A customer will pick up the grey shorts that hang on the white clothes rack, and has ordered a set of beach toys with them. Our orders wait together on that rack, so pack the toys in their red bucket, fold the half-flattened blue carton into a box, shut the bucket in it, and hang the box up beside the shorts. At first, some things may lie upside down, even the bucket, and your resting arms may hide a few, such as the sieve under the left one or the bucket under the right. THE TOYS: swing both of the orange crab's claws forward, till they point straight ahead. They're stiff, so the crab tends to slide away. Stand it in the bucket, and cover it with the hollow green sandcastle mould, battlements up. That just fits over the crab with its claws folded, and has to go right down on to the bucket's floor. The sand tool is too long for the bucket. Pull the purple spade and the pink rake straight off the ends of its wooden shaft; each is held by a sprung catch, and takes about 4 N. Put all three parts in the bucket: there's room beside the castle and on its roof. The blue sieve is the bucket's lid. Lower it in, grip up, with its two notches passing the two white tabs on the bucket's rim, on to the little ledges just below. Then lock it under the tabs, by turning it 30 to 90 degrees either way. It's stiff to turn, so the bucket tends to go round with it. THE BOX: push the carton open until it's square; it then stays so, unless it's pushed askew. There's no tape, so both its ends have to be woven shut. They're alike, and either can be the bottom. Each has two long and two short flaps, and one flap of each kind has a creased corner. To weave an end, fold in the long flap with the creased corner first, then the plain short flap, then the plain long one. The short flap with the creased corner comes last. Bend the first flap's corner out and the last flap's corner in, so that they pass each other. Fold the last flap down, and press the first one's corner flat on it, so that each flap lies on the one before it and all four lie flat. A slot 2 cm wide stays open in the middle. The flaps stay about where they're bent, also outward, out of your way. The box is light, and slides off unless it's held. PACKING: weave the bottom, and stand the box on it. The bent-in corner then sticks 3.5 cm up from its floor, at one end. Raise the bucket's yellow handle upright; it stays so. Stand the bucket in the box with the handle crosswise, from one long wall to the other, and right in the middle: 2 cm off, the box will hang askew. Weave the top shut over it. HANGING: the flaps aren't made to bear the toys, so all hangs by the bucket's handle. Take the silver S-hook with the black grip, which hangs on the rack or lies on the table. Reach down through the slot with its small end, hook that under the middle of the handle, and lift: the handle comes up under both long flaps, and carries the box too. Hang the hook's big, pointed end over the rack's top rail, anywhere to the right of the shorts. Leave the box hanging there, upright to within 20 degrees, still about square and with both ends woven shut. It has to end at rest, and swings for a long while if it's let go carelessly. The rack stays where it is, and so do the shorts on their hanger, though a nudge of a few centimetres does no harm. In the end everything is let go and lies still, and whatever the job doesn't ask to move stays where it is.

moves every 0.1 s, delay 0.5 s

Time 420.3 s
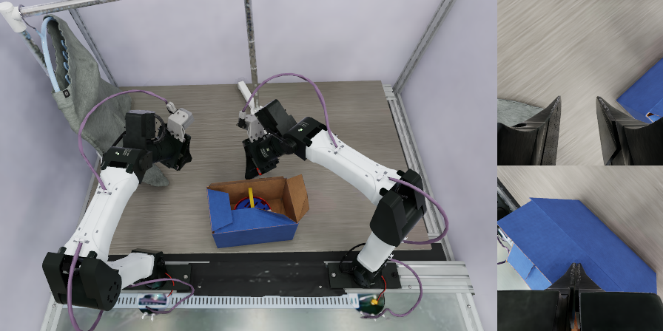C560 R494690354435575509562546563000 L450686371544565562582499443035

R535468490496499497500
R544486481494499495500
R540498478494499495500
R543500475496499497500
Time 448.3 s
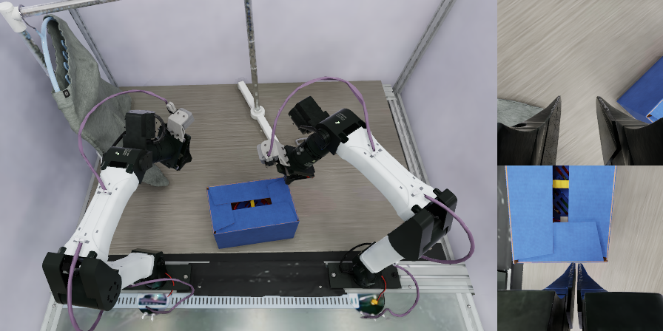C560 R520685348445583489482501598003 L450686371544565562582499443035

R519514536502500488500
R516513528501500490500
R516515527502499491506
R516515528502499492506
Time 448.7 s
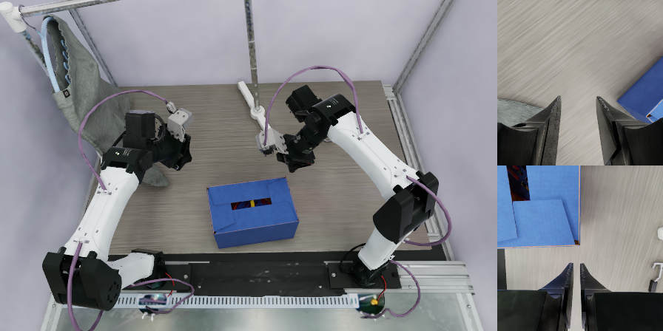C560 R524688359454589493485500599007 L450686371544565562582499443035

R517516536503499493505
R514514531503499494500
R514517531503498494506
R513517531504497495506
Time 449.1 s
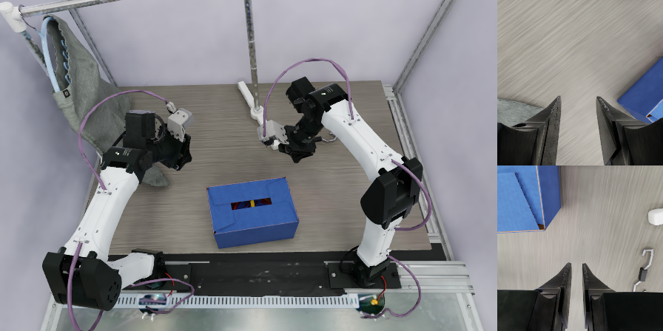C560 R528692370462592494486500599012 L450686371544565562582499443035

R513517539506497495500
R512516534505498496500
R512517535506498496500
R511517536507497497500
